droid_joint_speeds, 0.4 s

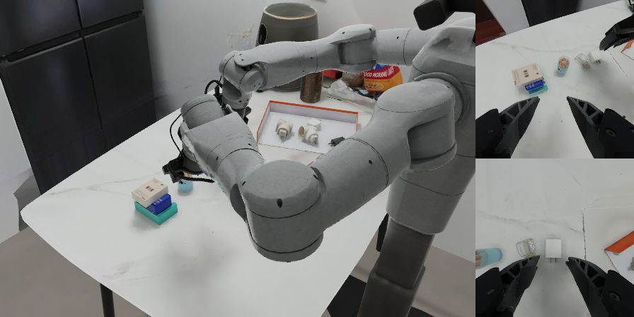R joints -15 -84 4 -58 147 26 -75, 545 6 85, 26 -5 -97, -18 -98 0, 52. L joints 16 -14 -6 -109 -94 51 14, 465 262 148, 45 -22 -86, -43 -90 1, 49. Camera -123 860 817, 48 -65 -59, -80 -59 0

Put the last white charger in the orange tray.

[-0.08, 0.05, -0.10, -0.14, -0.23, -0.20, 0.15, 0.32, 0.00, 0.00, 0.00, 0.00, 0.00, 0.00, 0.00, 0.36]
